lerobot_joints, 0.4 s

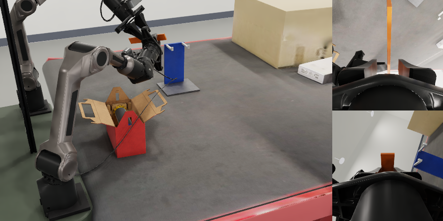R joints 34 117 -76 -28 -49 -86, 433 90 279, 61 77 19, 37 -7 -93, 23. L joints -12 93 -90 -22 54 55, 409 140 291, 57 -42 -71, 78 56 29, 36. Camera -63 -1136 692, 35 81 -47, 92 -40 0
{"right_j1.pos": 34.4, "right_j2.pos": 117.0, "right_j3.pos": -76.0, "right_j4.pos": -28.1, "right_j5.pos": -49.0, "right_j6.pos": -85.9, "right_grip.pos": 27, "left_j1.pos": -12.0, "left_j2.pos": 93.5, "left_j3.pos": -90.5, "left_j4.pos": -22.0, "left_j5.pos": 54.0, "left_j6.pos": 54.8, "left_grip.pos": 42}

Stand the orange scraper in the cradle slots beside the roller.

{"right_j1.pos": 34.2, "right_j2.pos": 117.1, "right_j3.pos": -76.0, "right_j4.pos": -28.2, "right_j5.pos": -49.0, "right_j6.pos": -85.8, "right_grip.pos": 12, "left_j1.pos": -12.4, "left_j2.pos": 94.4, "left_j3.pos": -90.6, "left_j4.pos": -21.8, "left_j5.pos": 53.4, "left_j6.pos": 55.2, "left_grip.pos": 41}
